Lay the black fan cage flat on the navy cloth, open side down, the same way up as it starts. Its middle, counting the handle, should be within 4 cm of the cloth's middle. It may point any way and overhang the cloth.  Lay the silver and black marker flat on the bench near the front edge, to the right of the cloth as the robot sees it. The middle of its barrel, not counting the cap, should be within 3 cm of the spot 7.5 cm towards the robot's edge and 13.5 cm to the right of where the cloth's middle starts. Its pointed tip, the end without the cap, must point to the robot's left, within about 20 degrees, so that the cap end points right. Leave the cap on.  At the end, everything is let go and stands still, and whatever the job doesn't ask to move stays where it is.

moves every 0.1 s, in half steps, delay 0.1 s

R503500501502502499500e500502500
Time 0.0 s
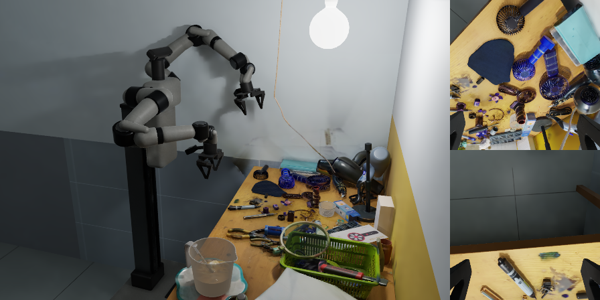C520 R487674644502600501538498592089e408618610 L536624715528596491584480550089e466540763

R513500506506508498500e503506501 L497504499
R524504513510516498500e508514504 L497504499
R536504523516524498500e513524508
R548504532522530496500e517530511 L497502499
R560502536528534496500e522536513 L497504499
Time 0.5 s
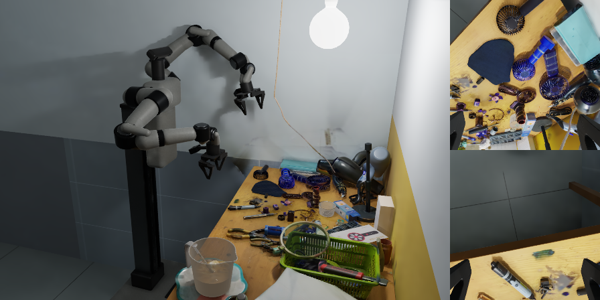C520 R491675647503600509549491587089e410621611 L536624715528596491584480550089e466540763

R568506541531538497500e527540516
R577506547532544499500e533542520
R583502553533546498500e538544522
R589502553534546500500e542546527
R591504556536546504500e548544532
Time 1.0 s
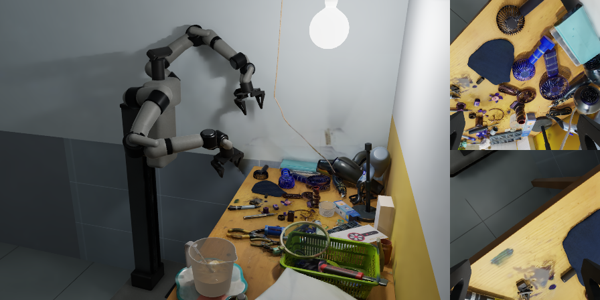C520 R508677659511593534576470557089e417631616 L536624715528596491584480550089e466540763

R591504563536546506500e553542536
R590506565532546507500e557540539
R587508570529544511500e561536544
R582508574526542514500e564530547
R577508578524540515500e565524549
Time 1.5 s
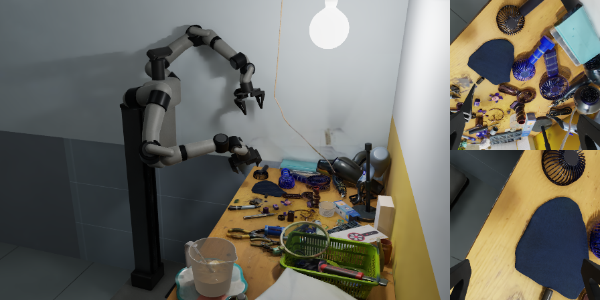C520 R529680674521582553594469512089e429641625 L536624715528596491584480550089e466540763

R568508582520538514500e565518549
R557510581514534516500e563514551
R548508580511530517500e562508554
R541506579506526517500e560502553
R532504576502524516500e556498550
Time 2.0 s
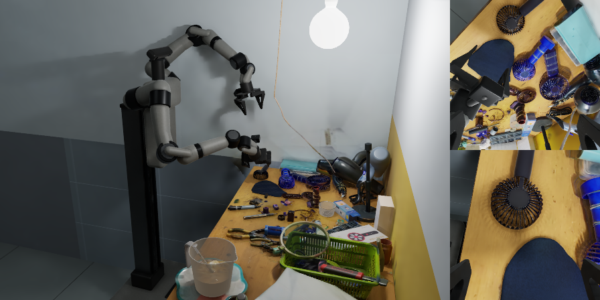C520 R543684694525578557596486477089e444646638 L536624715528596491584480549089e466540763

R523502570499520515500e549496548
R518500562498518511500e544492544
R511502553495516510500e538492539
R506502545495512510500e531490533
R505498537495508508500e527490528
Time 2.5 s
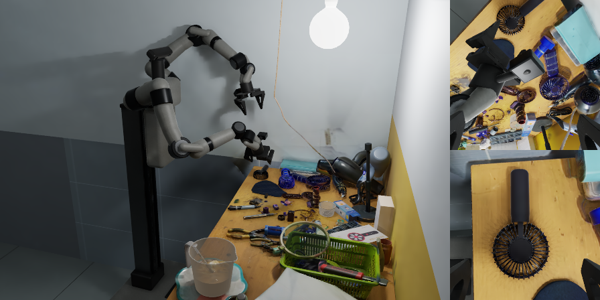C520 R546686710524581553592498462089e455645648 L536624715528596491584480549089e466540763

R504498524495508504500e520492520
R503498514496504501500e510494511
Re506496504
hold
hold
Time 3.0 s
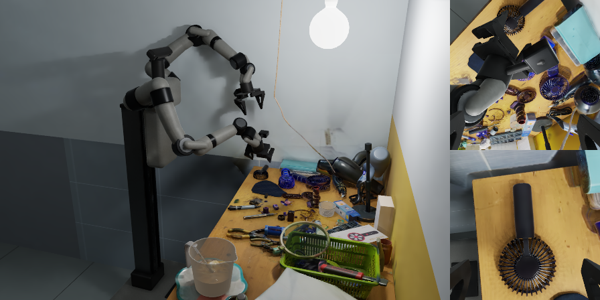C520 R547685714523583551591500458089e458644652 L536624715528596491584480550089e466540763

hold
hold
hold
hold
hold
R508514523496498501461
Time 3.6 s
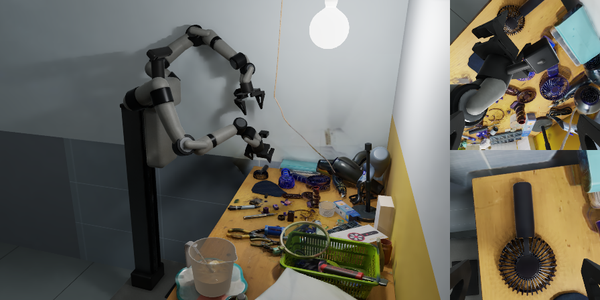C520 R547685714523583550591500458089e459644653 L536624715528596491584480550089e466540763

R518526544492494503461
R523530558494490500476
R527526556495488498500
R522540543497492497500
R517550534
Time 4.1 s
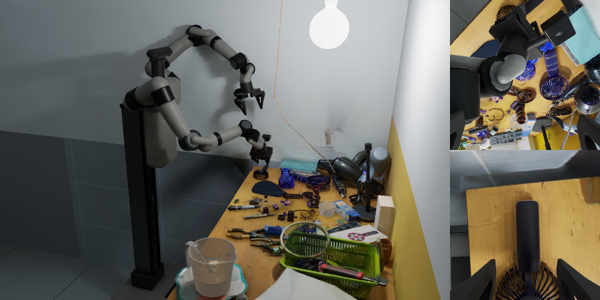C520 R551694724518587547593501463049e465642662 L536624715528596491584480550089e466540763

R510546522
R504542511
R507522502502502499495
R505510502502500499495
R507502502501500497491
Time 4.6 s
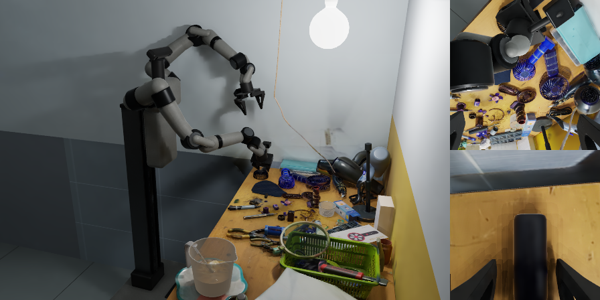C520 R552704728517587546593501464046e466642668 L536624715528596491584480550089e466540763

R506500500501500497494
R504500501501500497460
R504500501501500497462
R504500499501500497476
R504500499501500497477
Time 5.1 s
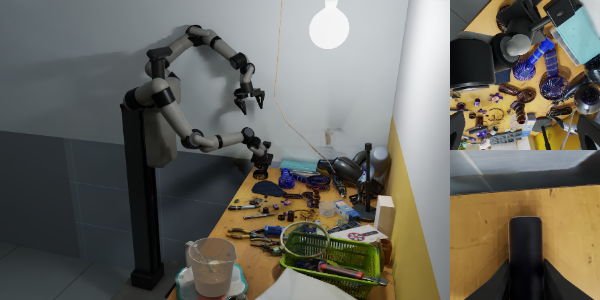C520 R552704728517587546593500464025e466642668 L536624715528596491584480550089e466540763

R504500499500500500477
R502484499
R500468500
R501448491
R501438480
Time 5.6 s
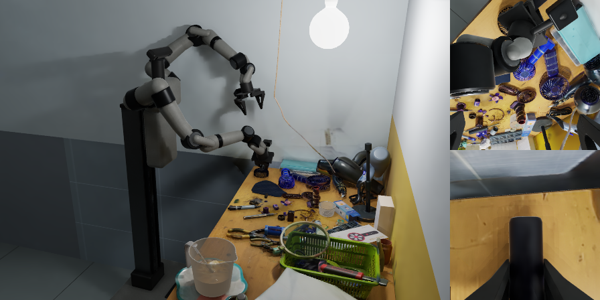C520 R553700728519587547593500464025e466642668 L536624715528596491584480550089e466540763

R498464484
R495492493
R491504499
R492506501
R492506501
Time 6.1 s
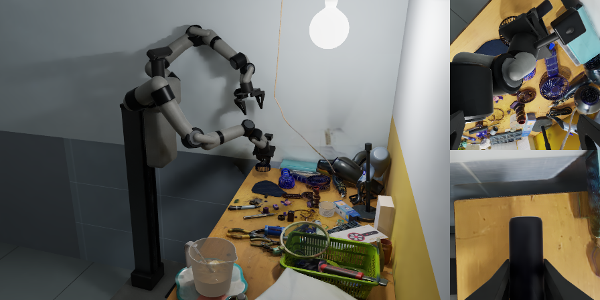C520 R554693725520587546593498464025e467640665 L536624715528596491584480550089e466540763

R494502502
hold
hold
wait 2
R503500490502500499490e496504495
R510502469504496499490e491508486
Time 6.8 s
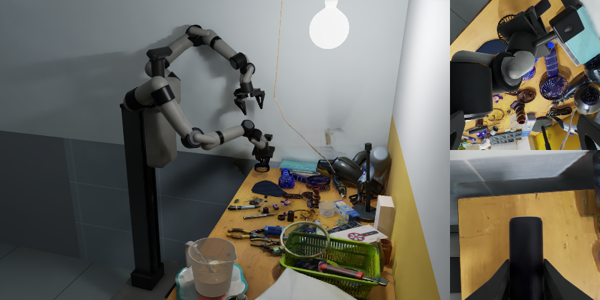C520 R553694725518587546593500464025e466640664 L536624715528596491584480550089e466540763

R517506434508492497490e483512472
R520510397506490498490e479514459
R512516374501486497490e473516455
R501518368499484498490e470516453
R490518372496486499490e470514458
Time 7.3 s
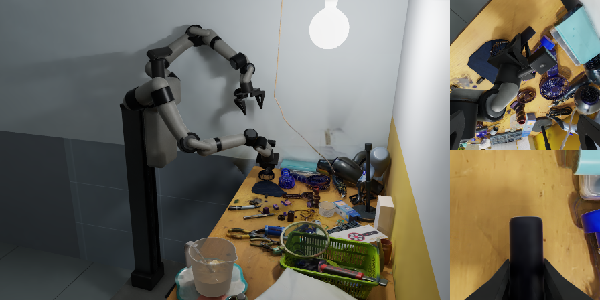C520 R556696704513585552596501474025e462643657 L536624715528596491584480550089e466540763

R486516390494488500490e474510465
R487508430494492500490e484506478
R496502472e493504492
R504496499
R505494502
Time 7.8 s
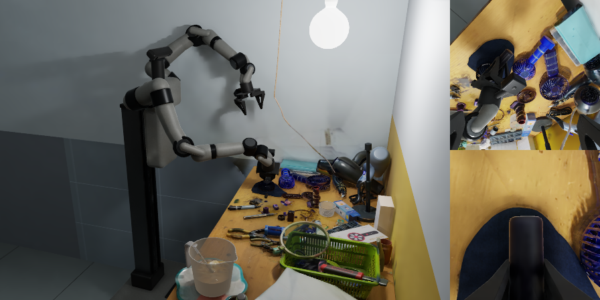C520 R553699685509587549598502480025e458645650 L536624715528596491584480550089e466540763

R504494501
R504496501
R504496501
R504496501
R503496501
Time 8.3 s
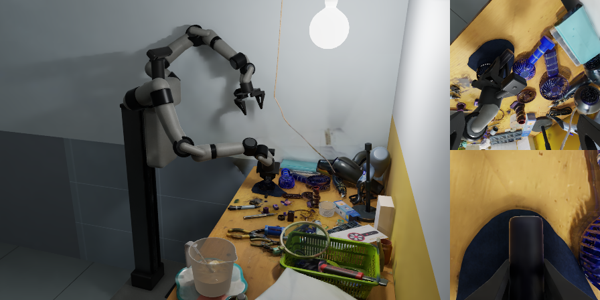C520 R553699685509587549598501480025e458645650 L536624715528596491584480550089e466540763

hold
hold
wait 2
R502510499501498497490
R502520499
R499522498
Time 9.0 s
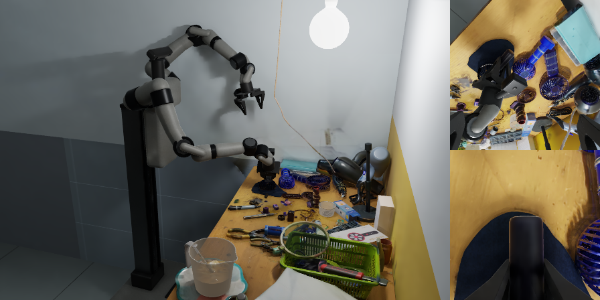C520 R553699686510586550598499482025e458645651 L536624715528596491584480550089e466540763

R499518498
R504508499
R504504499
R502502499499500498521e502492493
R502502499499500498521e501492491
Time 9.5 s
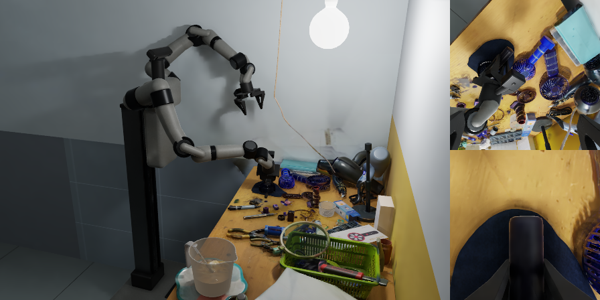C520 R553702686510586550598499482025e458645651 L536624715528596491584480550089e466540763

R499502498500500500518
hold
hold
hold
hold
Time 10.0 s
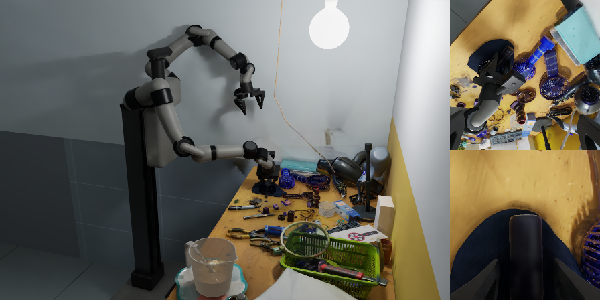C520 R553702685510586550598499481043e458645650 L536624715528596491584480550089e466540763

R499476498
R498450494
R497424486
R497416480
R496450484e500476470
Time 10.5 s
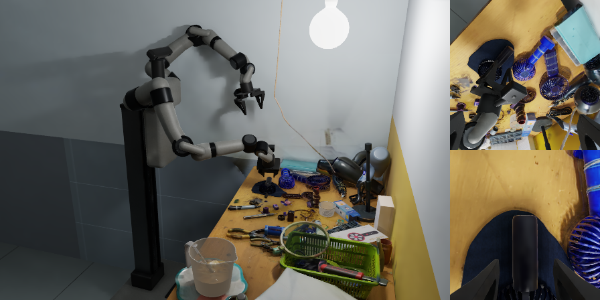C520 R553691684511586550598498482043e457643647 L536624715528596491584480550089e466540763

R497486491e500484483
R496504495
R497506497
R497506499
R498504501
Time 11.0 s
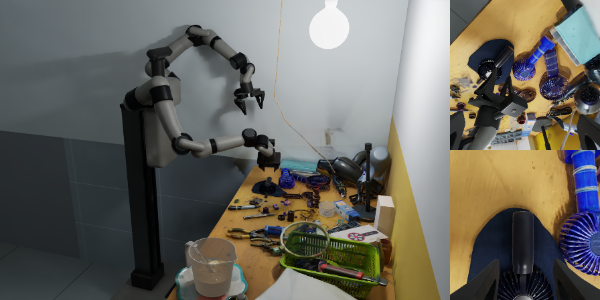C520 R553686682511586550598498482043e457640644 L536624715528596491584480550089e466540763

R498504501
hold
hold
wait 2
R499500498500504500500e496506501
R500498487501512497500e488522507
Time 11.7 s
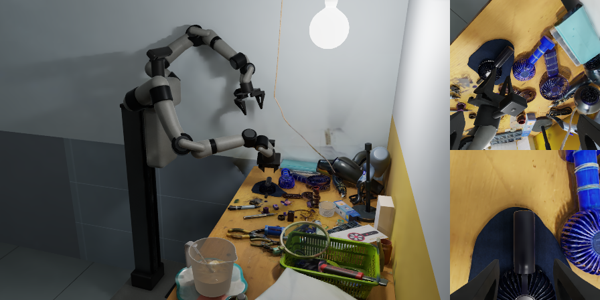C520 R553687682510586550598499481043e457641644 L536624715528596491584480550089e466540763

R502494470503524497500e473542514
R497494439503540497500e459558523
R483500417504552499500e446572532
R462508395504564501500e434576541
R435516368506574504500e423574547
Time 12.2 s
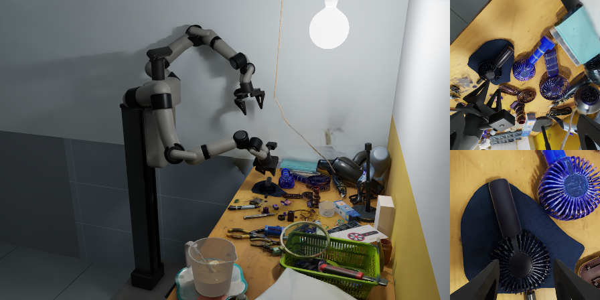C520 R551686668529585544587496450043e447653649 L536624715528596491584480550089e466540763

R407522355506580506500e417570552
R382526356504580505500e415560554
R368526371502574506500e418548555
R370522394502566506500e430536549
R391512423501552504500e446524539
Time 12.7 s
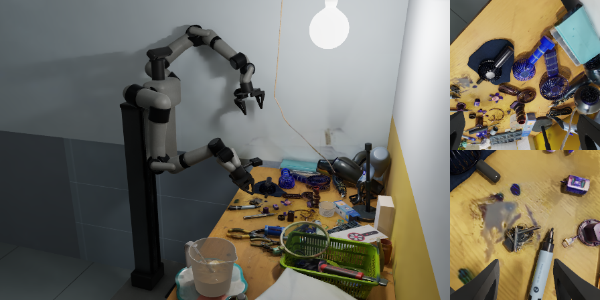C520 R525690631548586517535499406043e429667661 L536624715528596491584480550089e466540763

R429504456501530504500e468512524
R470502483501512502500e489504510
R494496496
R499494496
R501494496
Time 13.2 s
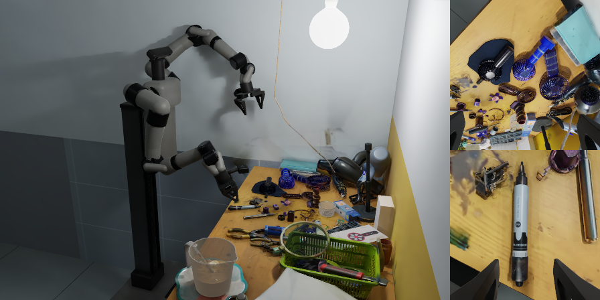C520 R513692624549587509517500402043e422670666 L536624715528596491584480550089e466540763

R501494496
R501494496
R499496498
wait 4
R520512503
R542526510500502500500
R546544515
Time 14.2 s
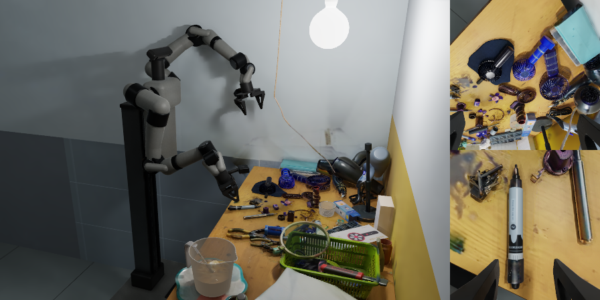C520 R515693623549587506514499401043e423670666 L536624715528596491584480550089e466540763

R544548520e519496506
R526546512e506498500
R512540509
R506524506500498500493
R502516506500498500493
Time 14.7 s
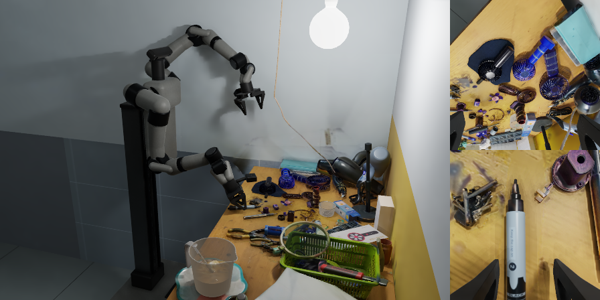C520 R522703625550587507514499401042e427670668 L536624715528596491584480550089e466540763

R501510502500498500490
R501510502500498500494
R501506504500498500467
R501504504500498500470
R499504504500498500486
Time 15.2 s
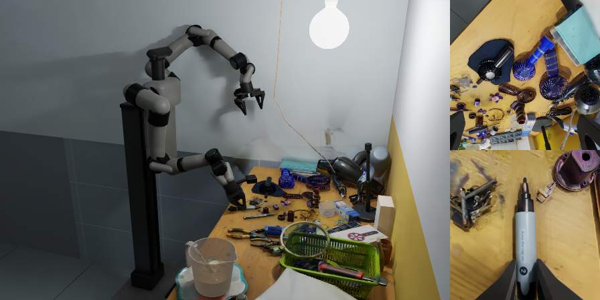C520 R522704625550587506514499401015e427670669 L536624715528596491584480550089e466540763

R499504504500498500486
R499504504500498500486
R499488504
R499472503
R500444500e496490453
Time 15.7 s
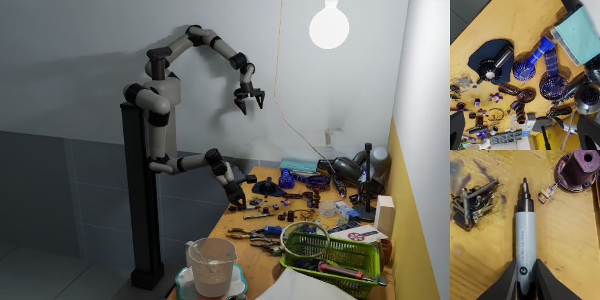C520 R522703625550587507515500401015e427670668 L536624715528596491584480550089e466540763

R502422499e496484431
R506440494
R504476494
hold
hold
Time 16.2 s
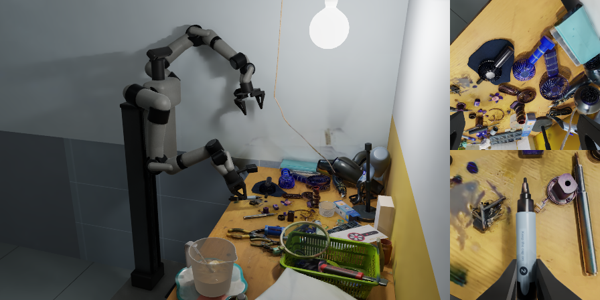C520 R523693625550586507515499401015e427668660 L536624715528596491584480550089e466540763

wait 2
R503500503501496502490e500498494
R514502514498482501490e499494481
R524506530494462502490e495488463
R532506542492444501490e494482449
R529510545492436501490e495474438
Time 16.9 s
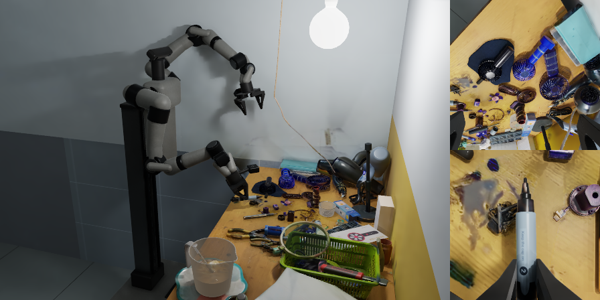C520 R525695630546587515533499405015e426666656 L536624715528596491584480550089e466540763

R521514546492432501490e494466430
R508514546494430502490e494460425
R495512540496434501490e492454426
R484510531500440500490e492452431
R478506521502448499490e493454439
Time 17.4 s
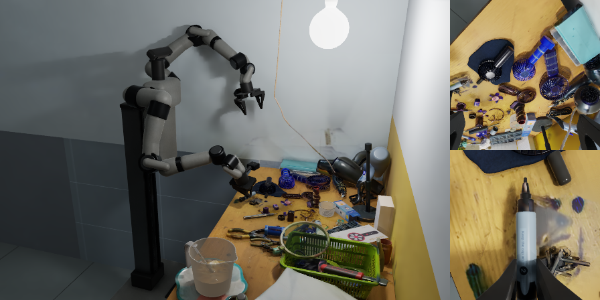C520 R527699644529588538581499441015e424658639 L536624715528596491584480550089e466540763

R476502511504460499490e492458450
R482496504504472499490e495466462
R489496500501482497490e498478477
R497496499499492498490e500490489
R503496501
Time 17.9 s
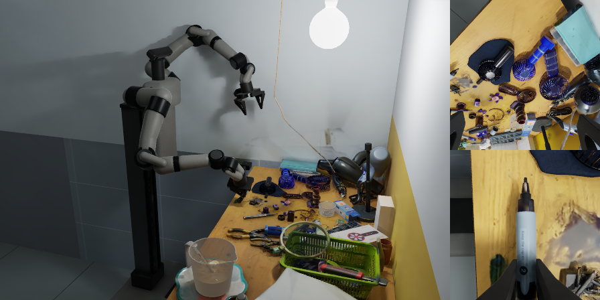C520 R522700647517587547594501465015e422650630 L536624715528596491584480550089e466540763

R505496502
R504496501
R503496503
R503498503
R503498501
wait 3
R503510501
R503522501501500497490
R500526500
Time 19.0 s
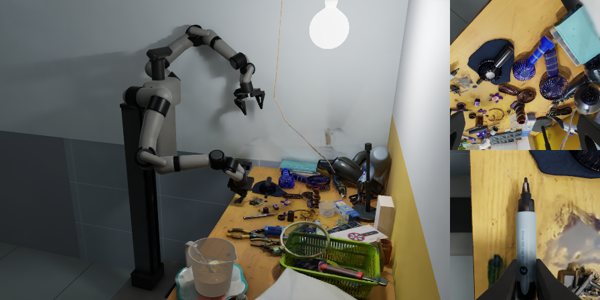C520 R523701647517587547594500466015e423649629 L536624715528596491584480550089e466540763

R499520503e500494494
R498514501e501490491
R497508497
R498506494
R497506499
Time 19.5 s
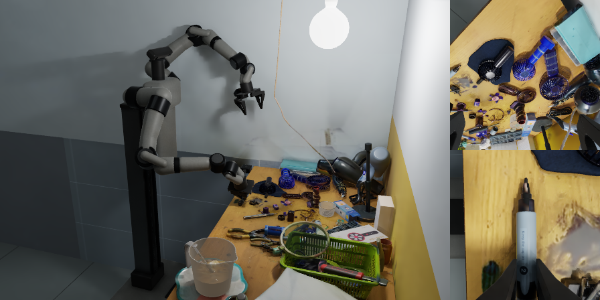C520 R523704648518586548594499466015e423649629 L536624715528596491584480550089e466540763

R497506497498500501524
R497506499498500501524
R497504499498500501520
R497502499
R497502497
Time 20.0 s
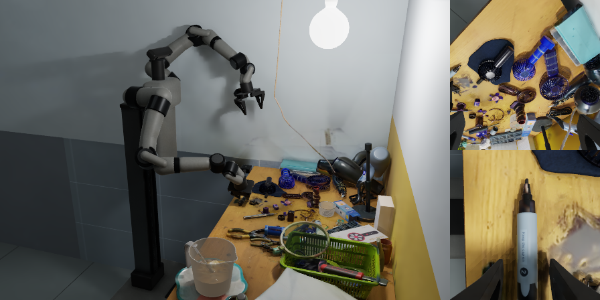C520 R523704648518586548594499466037e423649629 L536624715528596491584480550089e466540763

hold
hold
R499468496
R497436492
R494408483e494454460
